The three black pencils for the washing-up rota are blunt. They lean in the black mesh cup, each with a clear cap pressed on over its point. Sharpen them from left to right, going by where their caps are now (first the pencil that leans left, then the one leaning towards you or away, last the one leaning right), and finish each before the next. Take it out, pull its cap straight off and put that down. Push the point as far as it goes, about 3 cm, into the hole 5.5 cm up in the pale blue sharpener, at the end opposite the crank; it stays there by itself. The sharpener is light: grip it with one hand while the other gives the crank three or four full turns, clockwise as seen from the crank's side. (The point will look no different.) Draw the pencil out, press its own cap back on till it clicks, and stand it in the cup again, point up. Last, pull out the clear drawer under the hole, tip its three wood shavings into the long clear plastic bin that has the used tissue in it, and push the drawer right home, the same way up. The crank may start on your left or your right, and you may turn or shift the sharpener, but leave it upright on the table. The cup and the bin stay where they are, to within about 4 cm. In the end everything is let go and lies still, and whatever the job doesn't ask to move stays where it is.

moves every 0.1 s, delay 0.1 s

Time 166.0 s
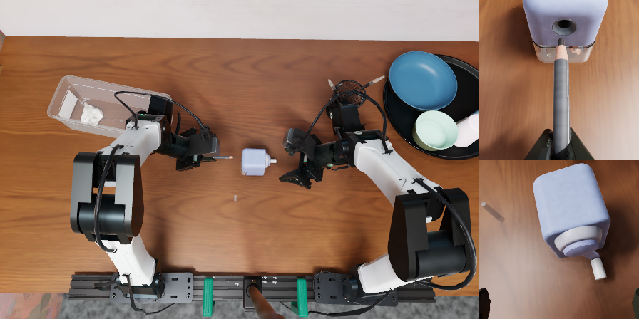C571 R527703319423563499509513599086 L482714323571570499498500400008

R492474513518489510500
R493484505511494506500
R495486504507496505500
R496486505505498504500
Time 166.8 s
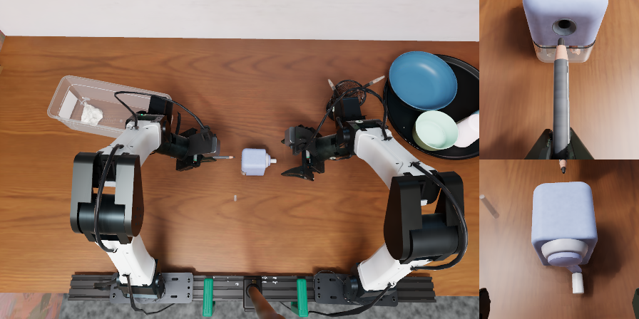C571 R526702320420561498499501600086 L482714323571570499498500400007

R497486505503500504500
R497486505503500504500
R497486505503500504500
R497486505503500504500
R497486505503500504500
R496486505503500505500
R496486505503500504500
R497486505503500504500
R497487505503500504500
R497487505503500504500
R497487505503500504500
R497487505503500504500
R497487505503500504500
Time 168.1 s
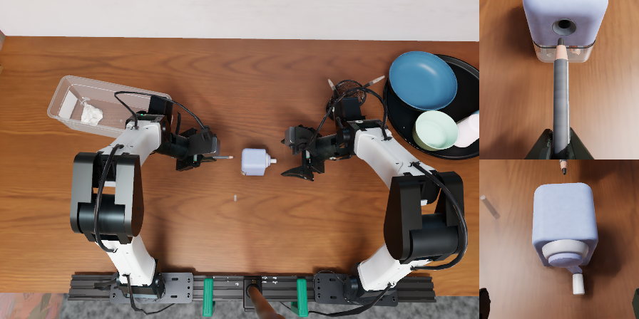C571 R525701320420560498499502600086 L482714323571570499498500400007

R498488506503500503500
R499489506503500502500
R499490506504500501500
R499491506504500501500
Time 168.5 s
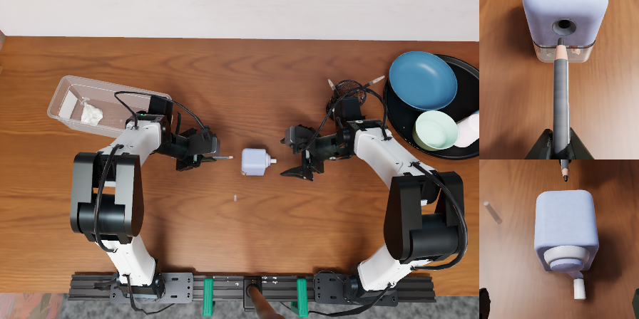C571 R525701320419558498499502600086 L482714323571570499498500400007

R500491506503500501500
R500491506503500501500
R486497506503500503500
R473503505502499505500
R470507500498499505500
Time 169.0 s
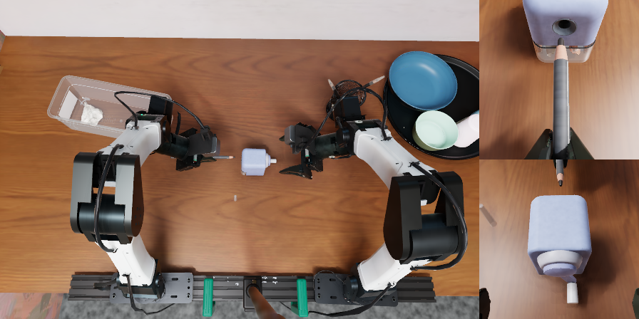C571 R522699323417556502497493600086 L482714323571570499498500400007

R473517492493500502500
R479523493492502500500
R483524493492502499500
R489521494492503498500
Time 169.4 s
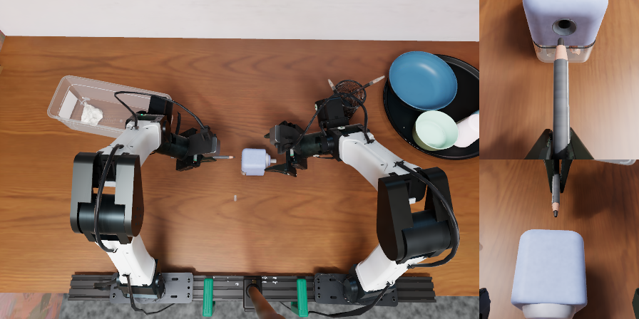C571 R513702323415553500496493600086 L482714323571570499498500400007

R491520495493503497500
R492519496494502497500
R492519495494502497500
R494519496494502497500
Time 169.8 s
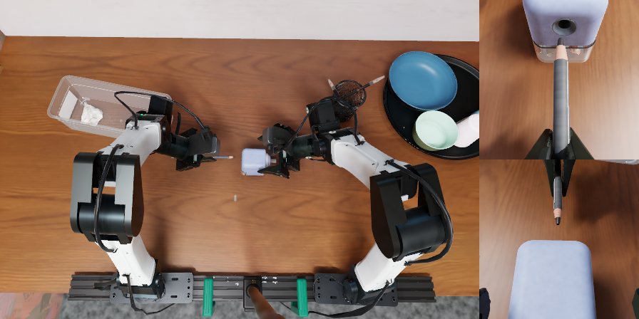C571 R510704322415552500496495600086 L482714323571570499498500400007

R494518496495502497500
R494518496495502497500
R494518495495501497500
R497517495495502497500
